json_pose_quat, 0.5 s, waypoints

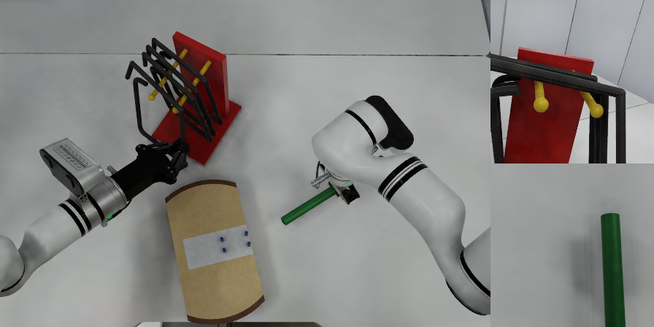R 406 -186 48, 9 -14 -99, -85 -53 0, 18. L 447 103 153, 67 -66 -33, -63 -75 21, 8. Camera 156 -1 864, 34 -1 -94, 0 -100 1
{"right": {"position": [0.406, -0.186, 0.048], "rotation": [0.040, 0.871, -0.484, 0.076], "gripper": 0.018}, "left": {"position": [0.447, 0.103, 0.153], "rotation": [0.277, 0.786, -0.224, 0.506], "gripper": 0.008}}

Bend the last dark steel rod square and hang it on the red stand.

{"right": {"position": [0.406, -0.187, 0.048], "rotation": [0.041, 0.870, -0.485, 0.076], "gripper": 0.000}, "left": {"position": [0.458, 0.094, 0.146], "rotation": [0.287, 0.778, -0.223, 0.512], "gripper": 0.000}}
